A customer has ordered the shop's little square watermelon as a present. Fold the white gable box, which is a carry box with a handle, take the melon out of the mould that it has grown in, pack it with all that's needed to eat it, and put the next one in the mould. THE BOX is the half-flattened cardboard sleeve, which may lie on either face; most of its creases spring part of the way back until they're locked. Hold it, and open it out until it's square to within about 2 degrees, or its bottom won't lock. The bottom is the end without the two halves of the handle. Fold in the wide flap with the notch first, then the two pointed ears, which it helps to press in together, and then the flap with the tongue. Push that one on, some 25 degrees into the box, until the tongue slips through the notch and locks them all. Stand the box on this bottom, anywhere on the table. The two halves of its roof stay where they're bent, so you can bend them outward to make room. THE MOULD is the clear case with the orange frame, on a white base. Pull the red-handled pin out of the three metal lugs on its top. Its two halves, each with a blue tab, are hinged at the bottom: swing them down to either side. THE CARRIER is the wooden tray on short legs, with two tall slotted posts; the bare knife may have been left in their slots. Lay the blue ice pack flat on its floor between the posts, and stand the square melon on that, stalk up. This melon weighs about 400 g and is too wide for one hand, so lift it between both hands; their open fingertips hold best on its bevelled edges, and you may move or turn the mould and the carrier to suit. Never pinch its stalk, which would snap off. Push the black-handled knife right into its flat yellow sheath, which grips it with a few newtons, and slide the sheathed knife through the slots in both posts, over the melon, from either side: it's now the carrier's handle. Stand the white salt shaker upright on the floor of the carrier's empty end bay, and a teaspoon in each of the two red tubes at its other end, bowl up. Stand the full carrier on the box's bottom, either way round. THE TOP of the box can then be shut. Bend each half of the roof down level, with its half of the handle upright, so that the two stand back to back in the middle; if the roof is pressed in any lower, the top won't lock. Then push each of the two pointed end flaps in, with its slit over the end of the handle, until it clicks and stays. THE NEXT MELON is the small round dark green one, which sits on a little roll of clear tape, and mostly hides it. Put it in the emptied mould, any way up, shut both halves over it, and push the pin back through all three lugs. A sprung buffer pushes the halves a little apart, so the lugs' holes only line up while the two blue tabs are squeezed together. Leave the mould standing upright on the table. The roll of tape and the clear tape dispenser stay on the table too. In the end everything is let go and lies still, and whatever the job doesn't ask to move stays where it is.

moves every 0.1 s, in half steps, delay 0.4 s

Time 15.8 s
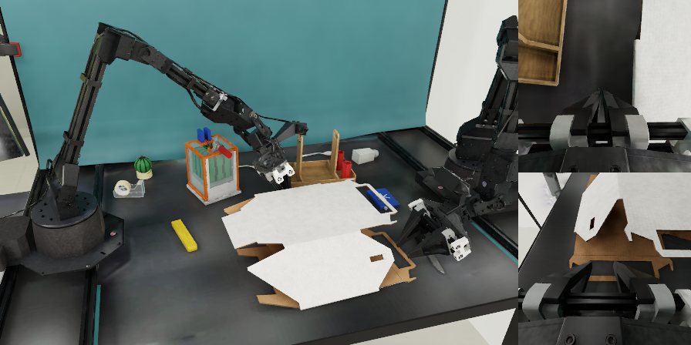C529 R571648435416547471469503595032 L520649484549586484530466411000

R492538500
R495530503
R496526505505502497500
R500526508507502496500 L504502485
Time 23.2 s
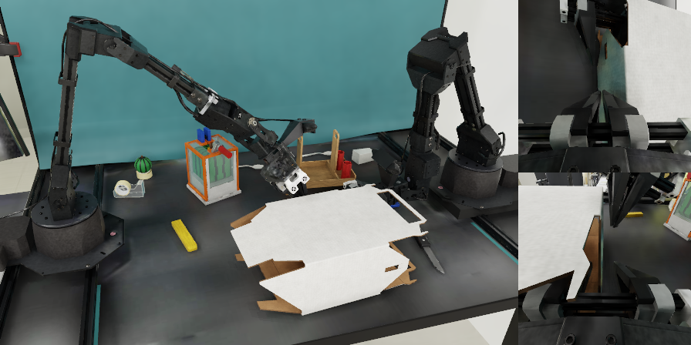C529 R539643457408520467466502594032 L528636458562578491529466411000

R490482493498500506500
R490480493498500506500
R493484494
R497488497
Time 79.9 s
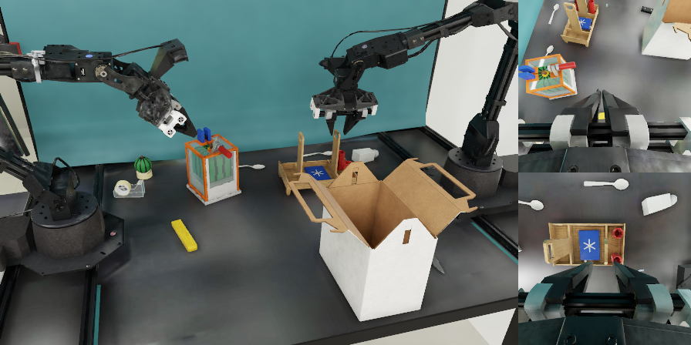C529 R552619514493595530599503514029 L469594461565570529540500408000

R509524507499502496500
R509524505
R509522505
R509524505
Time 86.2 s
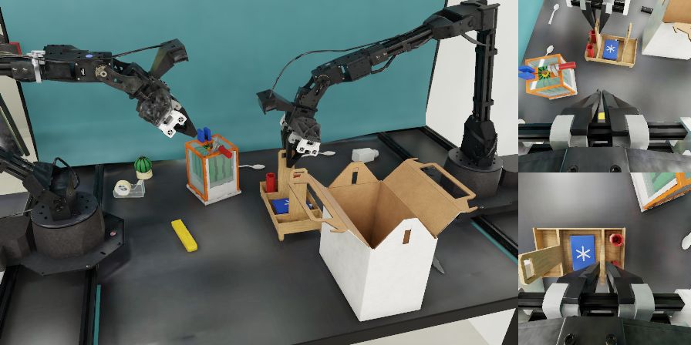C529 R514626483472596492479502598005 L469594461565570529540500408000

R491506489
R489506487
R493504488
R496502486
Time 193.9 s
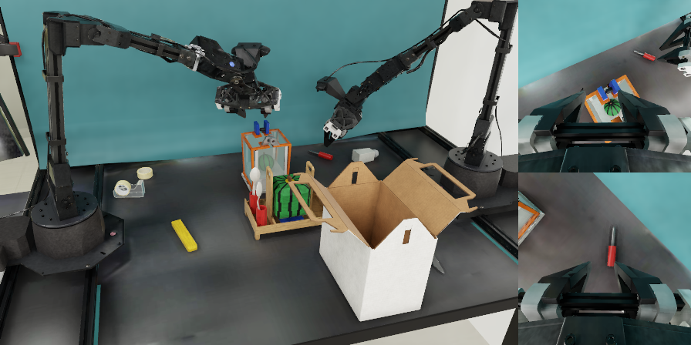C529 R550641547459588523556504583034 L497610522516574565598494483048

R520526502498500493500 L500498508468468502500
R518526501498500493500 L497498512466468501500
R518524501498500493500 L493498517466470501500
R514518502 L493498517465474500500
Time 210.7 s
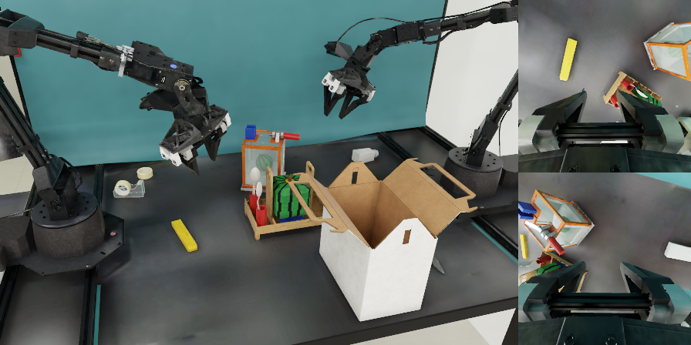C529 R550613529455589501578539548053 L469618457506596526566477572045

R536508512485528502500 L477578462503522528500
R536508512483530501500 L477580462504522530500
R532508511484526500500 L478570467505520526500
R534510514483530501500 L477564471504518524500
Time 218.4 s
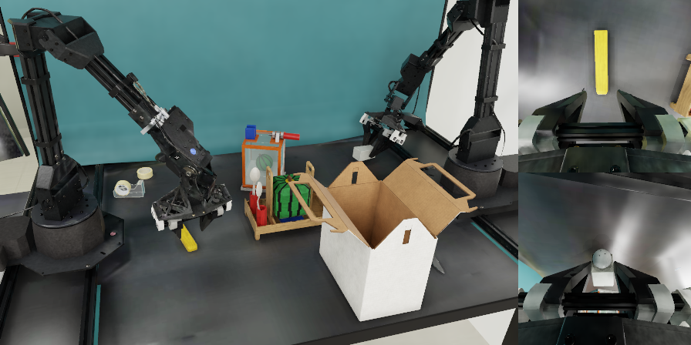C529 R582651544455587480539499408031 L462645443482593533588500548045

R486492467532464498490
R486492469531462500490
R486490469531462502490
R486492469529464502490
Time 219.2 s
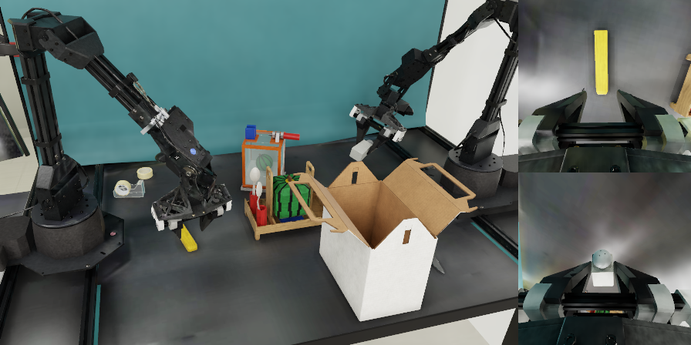C529 R576644535461592494574527438031 L462645443482593533588500548045

R486492469528462504490
R486494469527462506490
R484494468527462506490
R484492468529462506490
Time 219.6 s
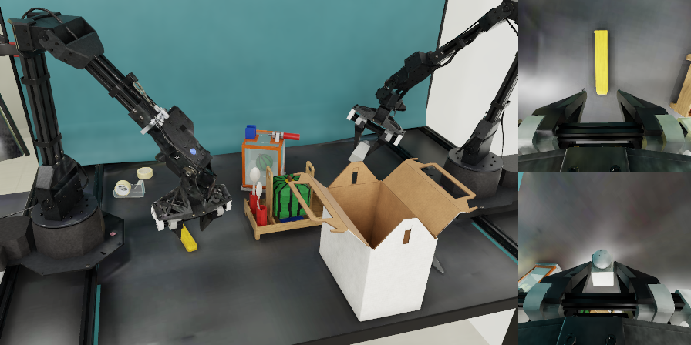C529 R573643531460592500583536459031 L462645443482593533588500548045

R484492468529460506490
R484492468529460508490
R484492468527462508490
R482492468527462508490
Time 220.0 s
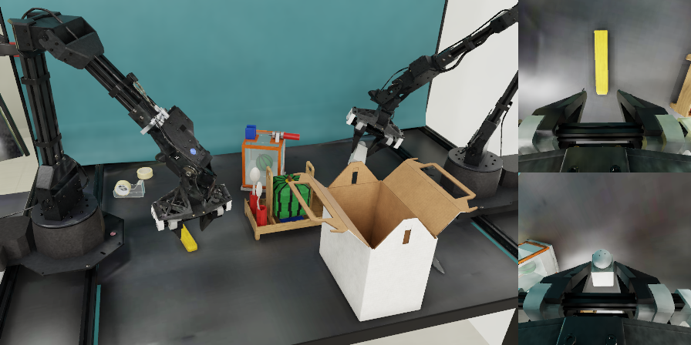C529 R569641525456589506589545488031 L462645443482593533588500548045

R482492468528462510490
R483492466528460510490
R483492466526462510490
R483492466526462510490
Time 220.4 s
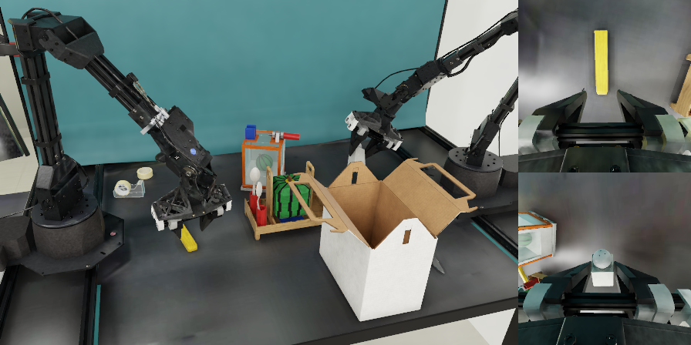C529 R565639520450586508586548516031 L462645443482593533588500548045

R481492465528462512490
R481492464528462512490
R479490463528462512490
R479490463528460512490
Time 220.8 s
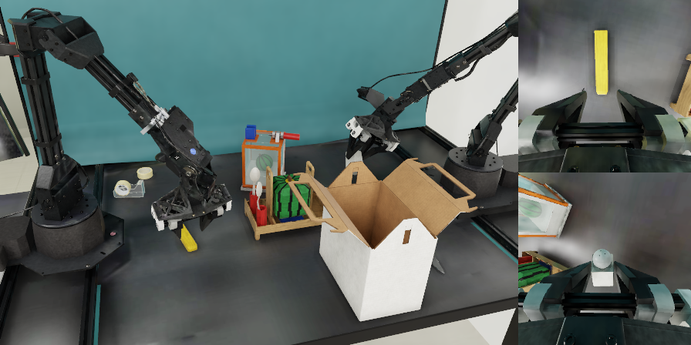C529 R561637514443582508576549543031 L462645443482593533588500548045

R479490463527460514490
R478490461527462514490
R478492459525462513490
R478494459525462513490
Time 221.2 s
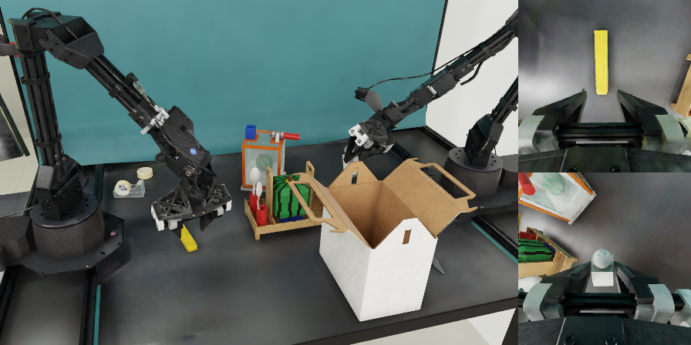C529 R556635507436576507560545566031 L462645443482593533588500548045

R478494459525462515490
R476492458527462516490
R477492456525464515490
R476490452524464517490
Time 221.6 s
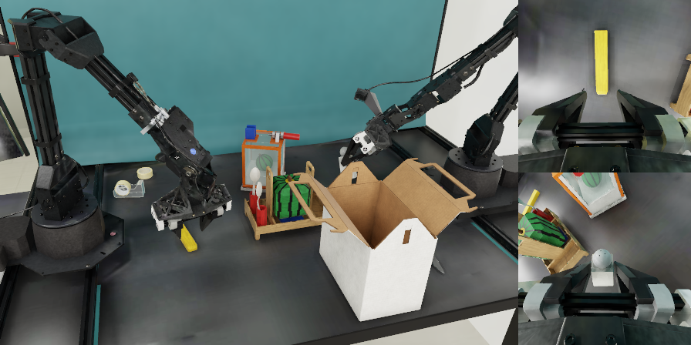C529 R552633500428570502539538584031 L462645443482593533588500548045

R476492454524464519490
R474490453523464521490
R472488451523464521490
R471486448523464521490
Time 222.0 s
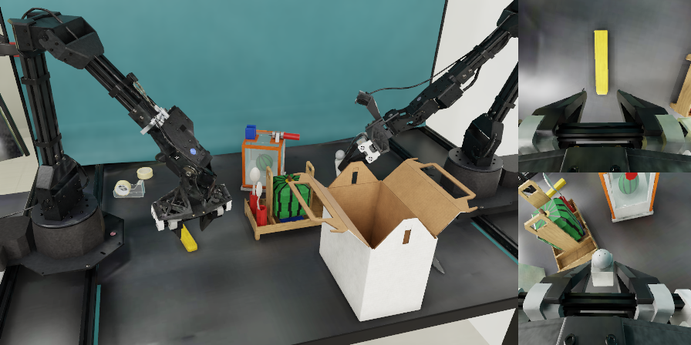C529 R547631492422563494515528595031 L462645443482593533588500548045

R469484448523464523490
R479488465514476516490
R474494474508484515490
R471500477507488512490
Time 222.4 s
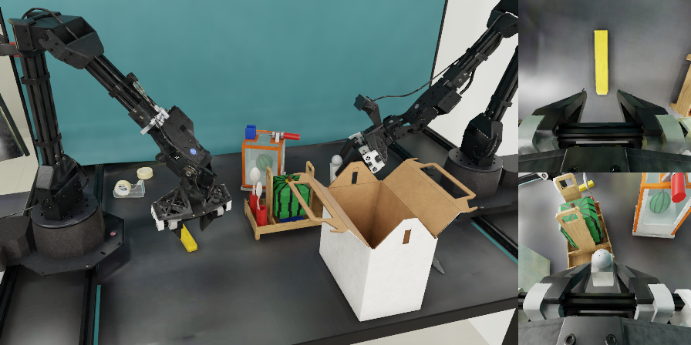C529 R543629483418555485491515599031 L462645443482593533588500548045

R469502477507488512490
R478500481504490509490
R482502489502494507490
R481502495
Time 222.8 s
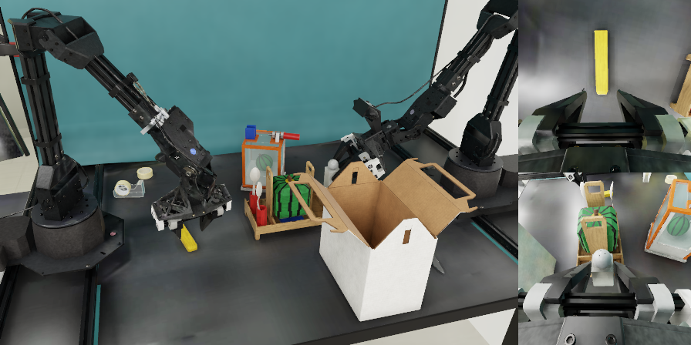C529 R538628477416550478478506597031 L462645443482593533588500548045

R483504495
R483504495
R483504495
R483504495
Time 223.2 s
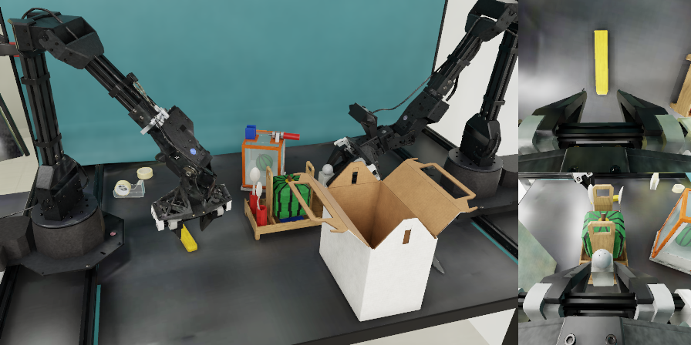C529 R536630475416548475474504597031 L462645443482593533588500548045

R487498496
R492496498
R494494500
R496494499
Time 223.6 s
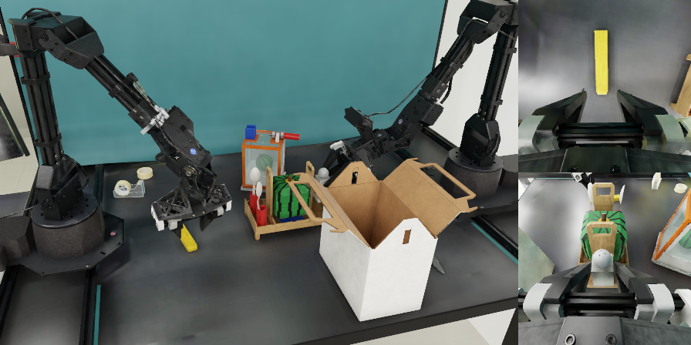C529 R533632474416548475474504596031 L462645443482593533588500548045

R496494501
R496494499
R498496501
hold
hold
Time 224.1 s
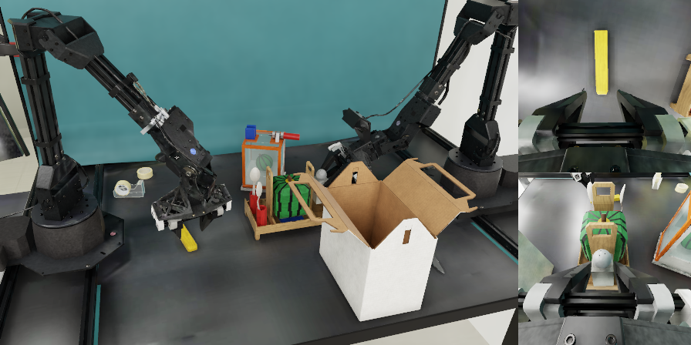C529 R532632474416548475474504596031 L462645443482593533588500548045

hold
R494500498500502500490
R492500498
R494502498
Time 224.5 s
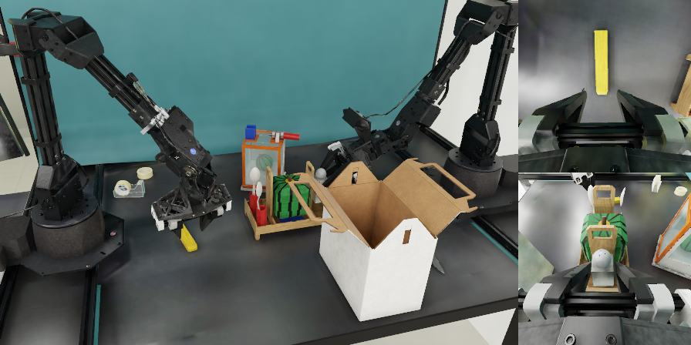C529 R532631474415547475474504596031 L462645443482593533588500548045

hold
hold
hold
hold
hold
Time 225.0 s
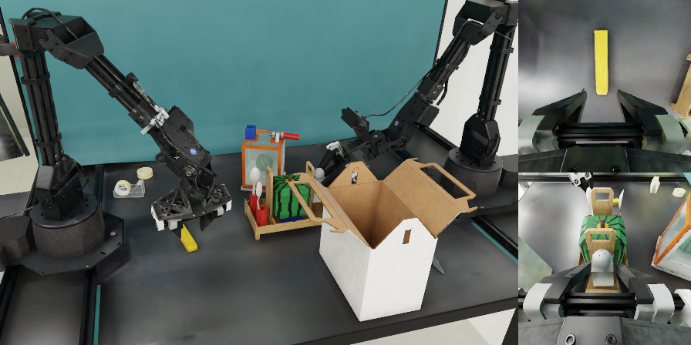C529 R531631474415547476475504597031 L462645443482593533588500548045

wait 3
R499508502501502498490
R501514502
R501524502
R501532502
R502534501
R501534502
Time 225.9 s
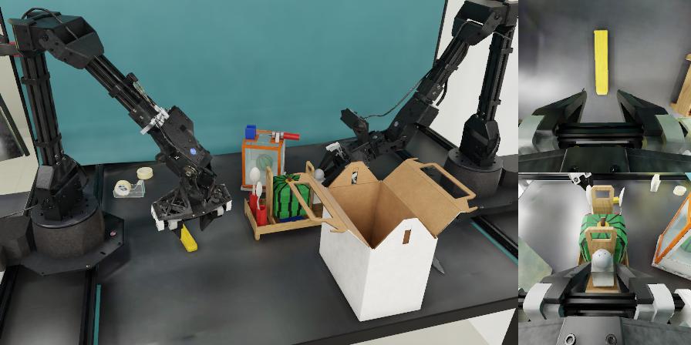C529 R531633474416548476475504597031 L462645443482593533588500548045

R503522503
R504510501
R504502501
R506502502
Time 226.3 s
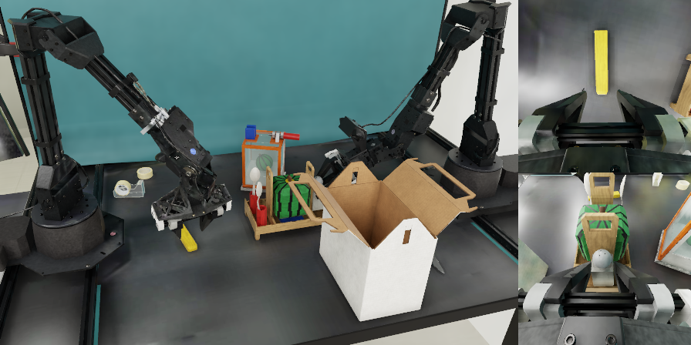C529 R531637474415548476475504597031 L462645443482593533588500548045

R505502504500500500514
R505502504500502500514
R505504504500502500511
R506504502
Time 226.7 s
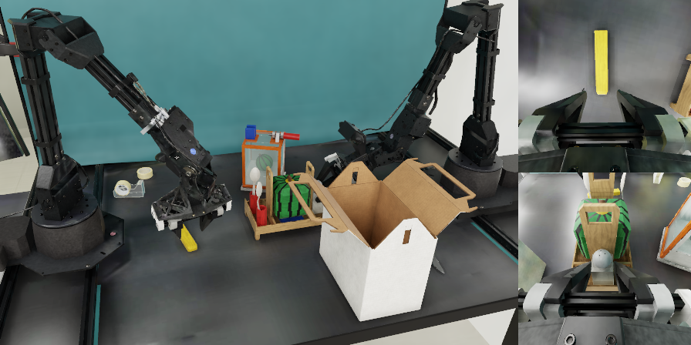C529 R531639474415548476475504597031 L462645443482593533588500548045

R504502499
hold
hold
R524488505
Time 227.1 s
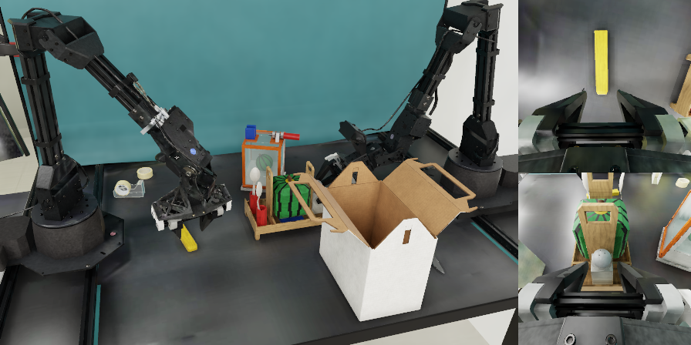C529 R531639474415547477476504597044 L462645443482593533588500548045

R547478511
R563466512509496498500
R571464512517492499500
R562478503526488495500
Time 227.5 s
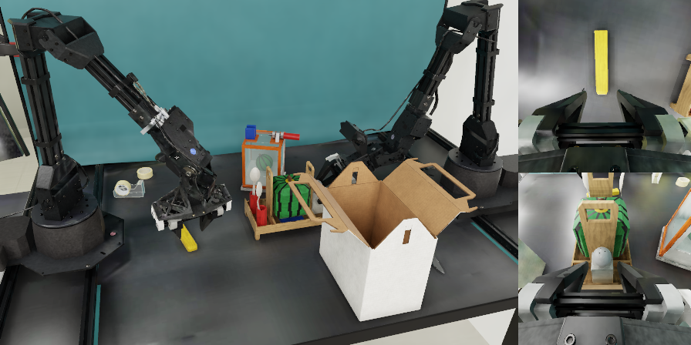C529 R533640474415548477476504597044 L462645443482593533588500548045

R549492495533484493500
R540498484536480491500
R539498486536478491500
R539500486534478491500
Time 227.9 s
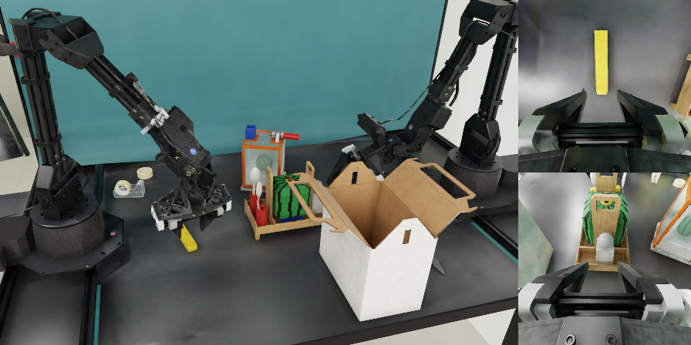C529 R544634476417551478471495596044 L462645443482593533588500548045

R541500487532476490500
R542500483529474487500
R544502485529474487500
R544502483527472487500
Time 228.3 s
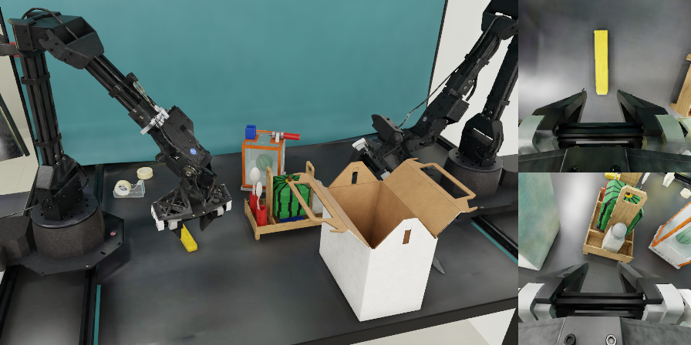C529 R551634473423560480457474586044 L462645443482593533588500548045

R544502483523470486500
R546502484521468485500
R546500484521466485500
R547502482518464482500
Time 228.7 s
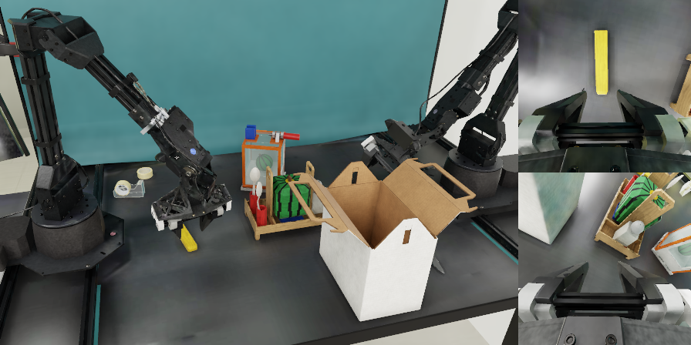C529 R559634469431569479440461570044 L462645443482593533588500548045

R545504481516462482500
R539502478506466479500
R537504479502468478500
R534508483501470475500
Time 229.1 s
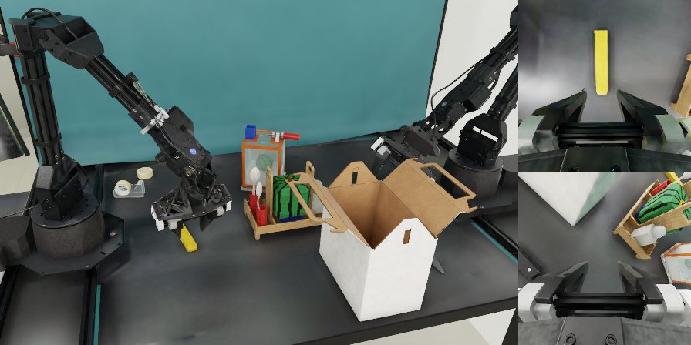C529 R568635466443578476423459548044 L462645443482593533588500548045

R534510483499470473500
R532514482498470470500
R530516483496474470500
R518510488496484478500
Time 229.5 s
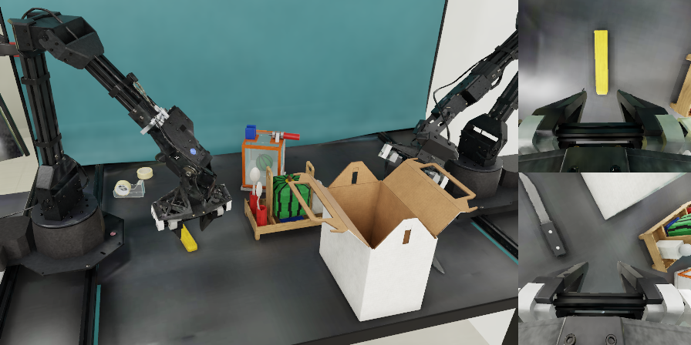C529 R577638463460586468409467525044 L462645443482593533588500548045

R513508489493488481500
R513508489491488481500
R511510491491490481500
R507506490492492483500
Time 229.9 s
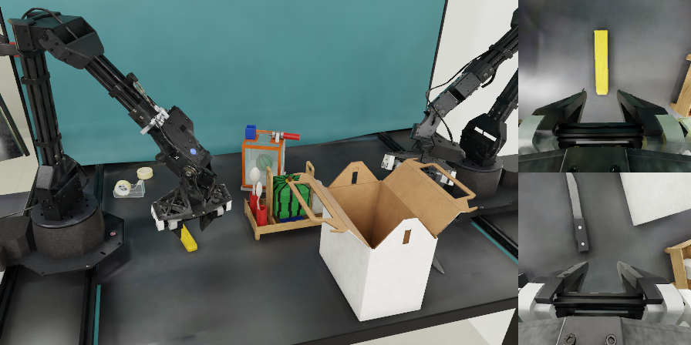C529 R583641460481591463402483508044 L462645443482593533588500548045

R508506492492494485500
R507504491490494485500
R507504491490494485500
R504502493489496487500
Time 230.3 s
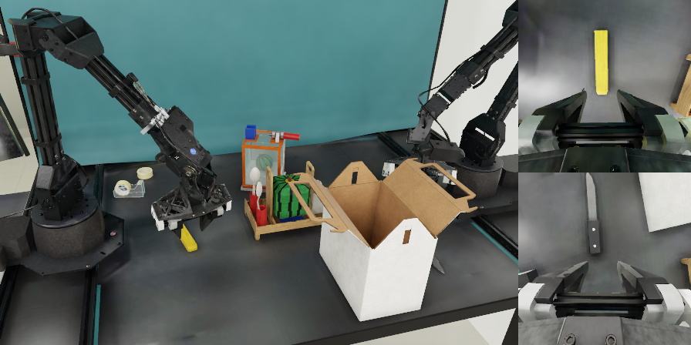C529 R587644459493591459400493501044 L462645443482593533588500548045

R502500494493498490500
R497496497495500495500
R495496496
R495496496
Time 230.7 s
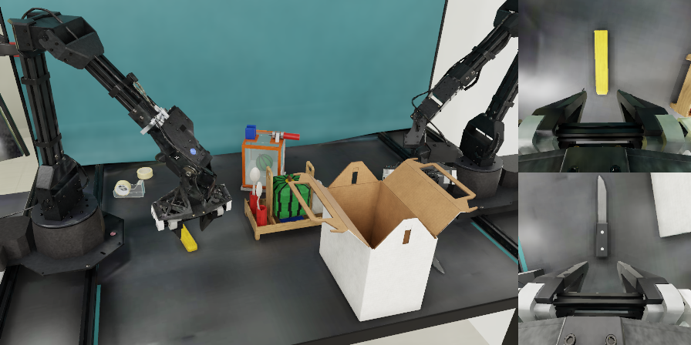C529 R589645458502589455400501496044 L462645443482593533588500548045

R493496496
R495496496
R496496499
R496498499
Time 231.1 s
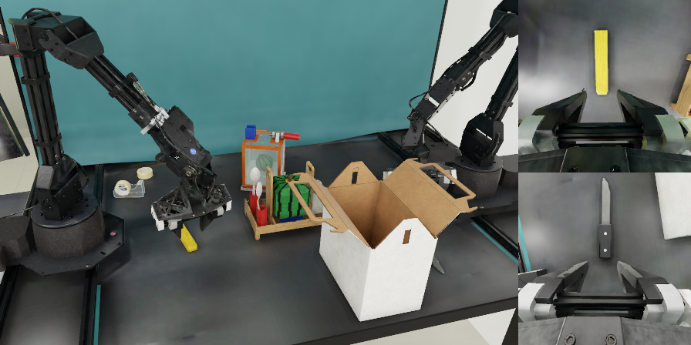C529 R590645458504589454400502495044 L462645443482593533588500548045

hold
hold
hold
hold
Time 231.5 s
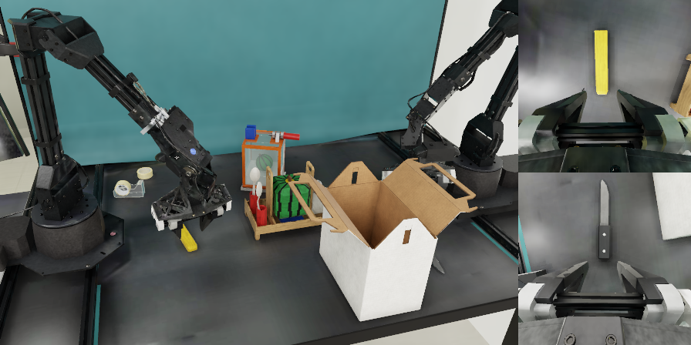C529 R589645457505588453400503496044 L462645443482593533588500548045

R500512494 L498516506
R501528488 L495530511
R503536482 L492540514
R512540480 L489542518499496502500
R516538482501500496500 L487540517
R517536484 L485536517
